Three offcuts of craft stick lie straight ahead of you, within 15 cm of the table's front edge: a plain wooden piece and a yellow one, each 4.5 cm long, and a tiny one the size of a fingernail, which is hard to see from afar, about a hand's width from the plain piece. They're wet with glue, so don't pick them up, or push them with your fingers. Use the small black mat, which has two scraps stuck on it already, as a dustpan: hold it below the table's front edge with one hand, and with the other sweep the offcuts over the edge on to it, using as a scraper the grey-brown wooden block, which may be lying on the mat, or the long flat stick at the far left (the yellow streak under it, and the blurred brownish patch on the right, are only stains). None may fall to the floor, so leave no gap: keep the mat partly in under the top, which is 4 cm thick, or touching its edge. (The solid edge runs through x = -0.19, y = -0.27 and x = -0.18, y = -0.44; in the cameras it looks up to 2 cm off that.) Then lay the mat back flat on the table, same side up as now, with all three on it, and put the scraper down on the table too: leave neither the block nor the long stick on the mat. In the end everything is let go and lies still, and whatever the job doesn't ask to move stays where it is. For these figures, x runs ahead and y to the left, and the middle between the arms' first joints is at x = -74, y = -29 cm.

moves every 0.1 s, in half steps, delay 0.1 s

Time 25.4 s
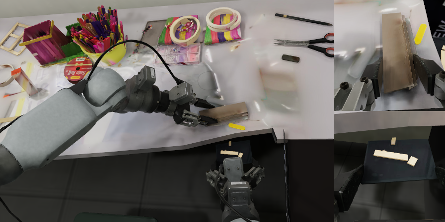C557 R498726345501560580600499499091e559654220 L492709369574568504508497400038e381633296

L498504480498504502490
L498504480498504500490
L498504484
L497504488
L497504492
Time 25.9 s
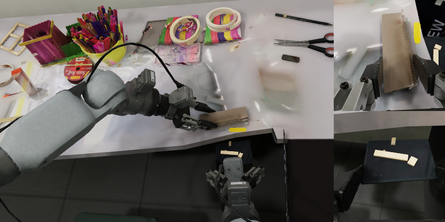C557 R498726345501560580600499499091e559654220 L491709366573568502505497400038e379633296

L500504496
L498504498
L498504498
L498504496
L498504496
L500504498
L498504498
L498504496
L498504496
L500504496
L500504498
R506500501 L499504490500504502490
R512500501 L498504482
R510500501 L497504474500506502490
L494504470500506500490
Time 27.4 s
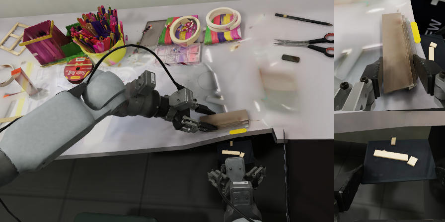C557 R499726345501560580600499499091e560653220 L491709363573568500503497400038e378633296

L496504468500508500490
L496504466500508500490
L499504472
L497506478
L497498490
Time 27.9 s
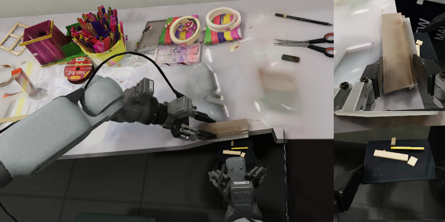C557 R499726345501560580600499499091e560653220 L491709357574568497499497400038e375633295

L498490500
L498486504
L499484506
L498484504
L499484506
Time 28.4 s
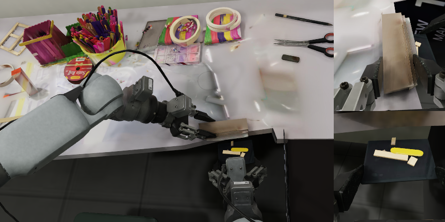C557 R499726345501560580600499499091e560653220 L491707358573568497499497400038e374633295

L498488504
L500492500
hold
hold
hold
